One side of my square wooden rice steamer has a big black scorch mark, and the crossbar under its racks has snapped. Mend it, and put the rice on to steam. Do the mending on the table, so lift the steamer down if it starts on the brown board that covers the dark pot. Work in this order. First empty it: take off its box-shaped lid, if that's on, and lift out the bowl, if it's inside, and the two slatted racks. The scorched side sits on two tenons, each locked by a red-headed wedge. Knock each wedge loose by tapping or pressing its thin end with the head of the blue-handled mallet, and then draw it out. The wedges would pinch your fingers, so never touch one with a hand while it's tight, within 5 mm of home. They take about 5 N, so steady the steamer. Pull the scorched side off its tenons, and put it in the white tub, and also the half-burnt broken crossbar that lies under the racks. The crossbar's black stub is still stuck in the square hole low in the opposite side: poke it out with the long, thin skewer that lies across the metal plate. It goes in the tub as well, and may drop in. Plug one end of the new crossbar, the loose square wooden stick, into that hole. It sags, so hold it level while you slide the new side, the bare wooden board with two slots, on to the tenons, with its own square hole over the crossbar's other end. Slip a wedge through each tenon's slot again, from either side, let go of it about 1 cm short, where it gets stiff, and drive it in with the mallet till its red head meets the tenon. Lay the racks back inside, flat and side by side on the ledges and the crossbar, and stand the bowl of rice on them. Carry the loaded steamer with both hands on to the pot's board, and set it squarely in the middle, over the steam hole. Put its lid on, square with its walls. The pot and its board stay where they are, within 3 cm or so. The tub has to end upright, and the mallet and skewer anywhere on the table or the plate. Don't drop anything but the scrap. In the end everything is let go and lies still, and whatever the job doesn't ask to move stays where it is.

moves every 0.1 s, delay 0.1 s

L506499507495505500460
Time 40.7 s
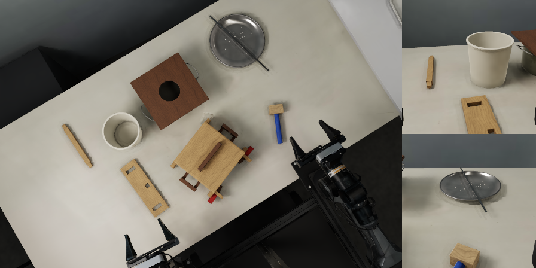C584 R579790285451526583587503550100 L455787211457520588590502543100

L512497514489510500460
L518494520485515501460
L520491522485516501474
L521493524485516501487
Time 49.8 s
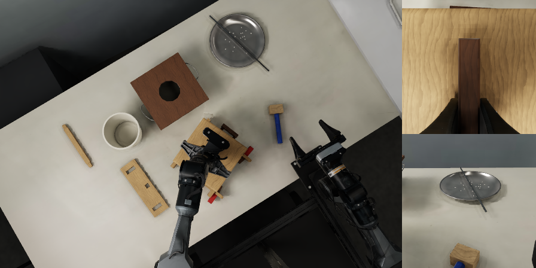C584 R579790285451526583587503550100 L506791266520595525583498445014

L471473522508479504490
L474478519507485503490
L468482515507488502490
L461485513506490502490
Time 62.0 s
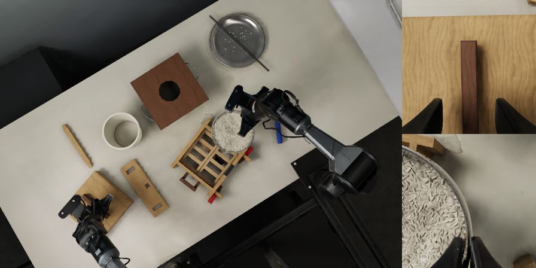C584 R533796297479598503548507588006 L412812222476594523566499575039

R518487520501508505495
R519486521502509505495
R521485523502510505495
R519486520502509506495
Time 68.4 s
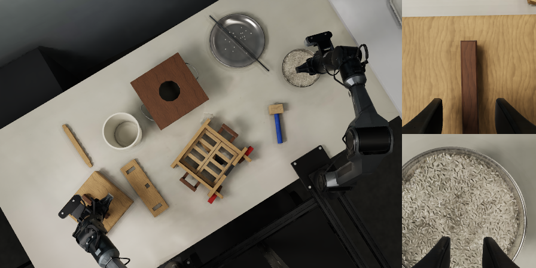C584 R588809340487598515596509528024 L412812222476594523566499575039

R461493482498492498500
R469494484498493498500
R470496482498494498500
R467497481498493498500
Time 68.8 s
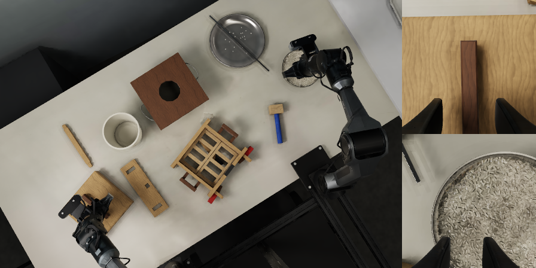C584 R577808336487598513593508535024 L412812222476594523566499575039

R462497479497492498500
R471497483498494498500
R471496482498494498500
R468495481498494498500
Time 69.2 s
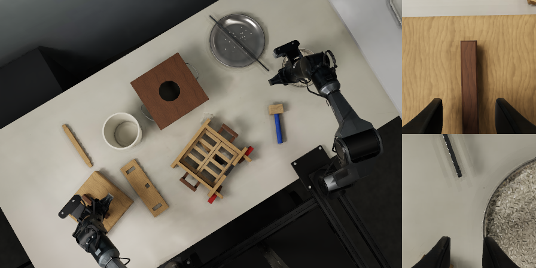C584 R566808331487599510591507541024 L412812222476594523566499575039

R463494479498493498500
R471493484499494499500
R472493483500494499500
R469492481500493498500
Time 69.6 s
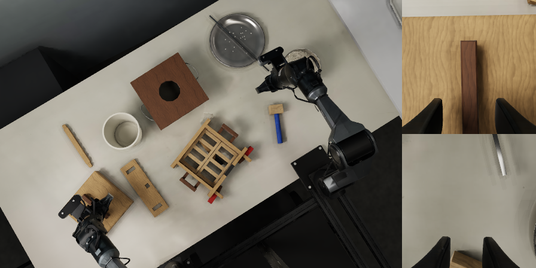C584 R556808325488599508588507547024 L412812222476594523566499575039

R464491478500493498500
R472491483500494498500
R472493482500494499500
R470495480500494499500
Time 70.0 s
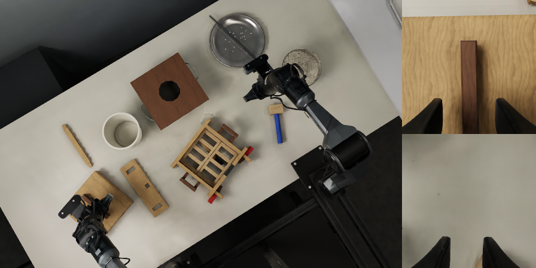C584 R546806319488599507585506553024 L412812222476594523566499575039

R465496477500493498500
R473496482500494498500
R473497482500494499500
R470498480500494499500
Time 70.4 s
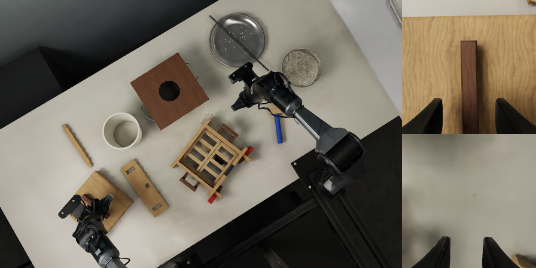C584 R536806312488599506581506558024 L412812222476594523566499575039

R465498477500493499500
R472498481500495499500
R473498480501495499500
R472498478501495499500
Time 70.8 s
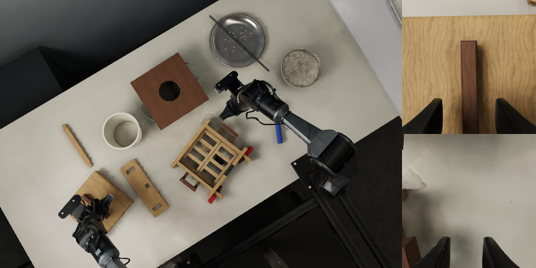C584 R526807306488599505577506563024 L412812222476594523566499575039

R467498475501493499500
R474498480501494499500
R475498478501495499500
R475499475501495499500
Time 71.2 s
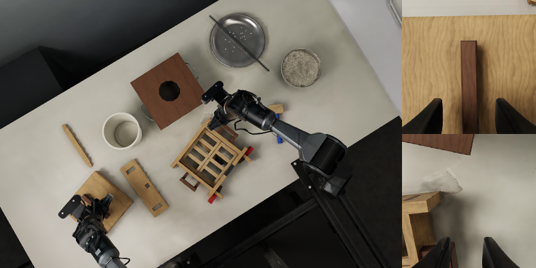C584 R516808299487599505573506568024 L412812222476594523566499575039

R471499470500494500500
R478498476500494500500
R480499473500495499500
R480501469500495499500
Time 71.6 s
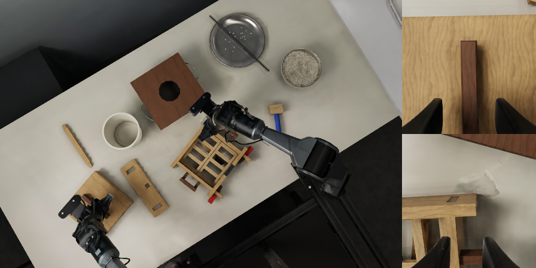C584 R508809291487599504569506572024 L412812222476594523566499575039

R479502465500495499500
R483501471500495499500
R488501475501496499500
R491501479501497499500
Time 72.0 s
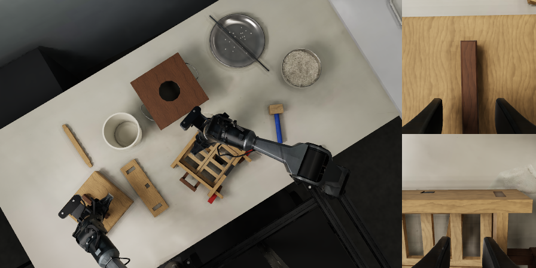C584 R502811281488599503565506576024 L412812222476594523566499575039

R493502479501497498500
R493501482501497499500
R494500485
R495499488501498500500
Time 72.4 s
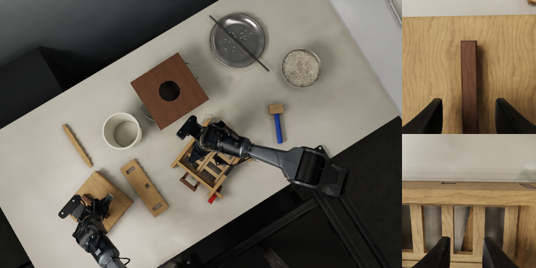C584 R500813274489599502563505577024 L412812222476594523566499575039

R495499490
R495499491
R495499491501498500500
R494499491
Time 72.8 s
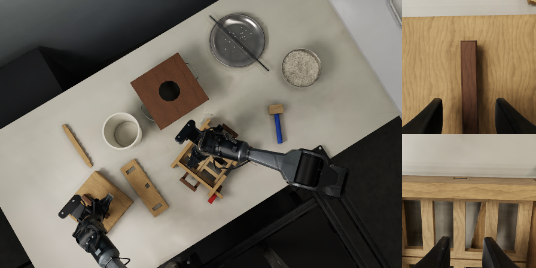C584 R499814271490599502563505578024 L412812222476594523566499575039

R495498493
R495496496
R496495498
R496495499
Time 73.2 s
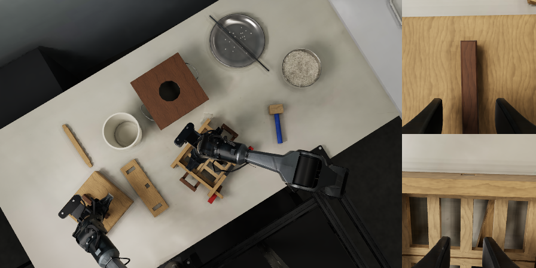C584 R499814270490600502562505578024 L412812222476594523566499575039

R497495498
R497495499
R497495499
R497495499
R497495499
R497495499
R497496498
R498497499
R499498499
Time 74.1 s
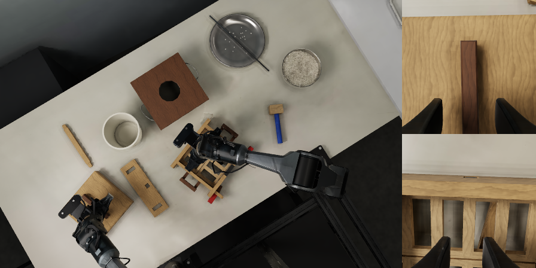C584 R498814269490599503562504579024 L412812222476594523566499575039

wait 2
R500498500
R500498500500499499500
R501498500
R502499500
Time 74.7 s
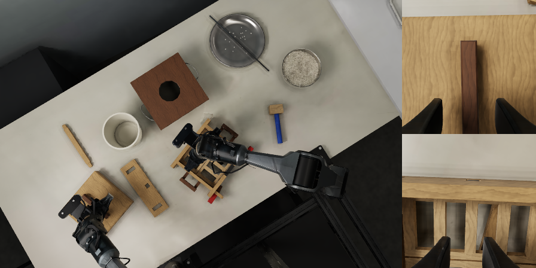C584 R497813270489599503562505579024 L412812222476594523566499575039

R503501500
R503501499
R503501500
R503501500
R502501499
R503501499
R503501500
R503501500
R503501500
R503501499
R503501499
R502501500
hold
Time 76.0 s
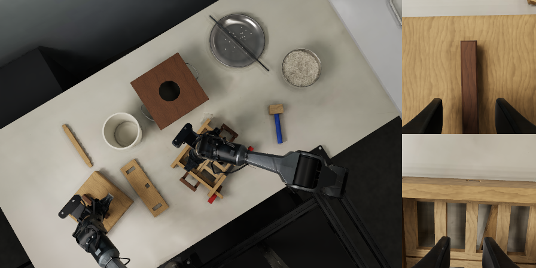C584 R497813270489599503561505579024 L412812222476594523566499575039

R504516499498499495500
R506531498497499490500
R507536498497499488500
R506530498498499491500
R503521498499499496500
